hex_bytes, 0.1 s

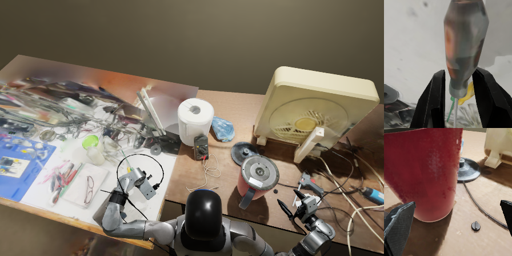R 396 894 277, -45 27 85, 89 6 45, 82. L -229 984 366, -6 98 20, -76 9 -64, 22. Camera 1043, 0 82 57, 100 0 0

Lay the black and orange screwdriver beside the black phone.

8008008008008008000008DC81D7CC851830972FFF
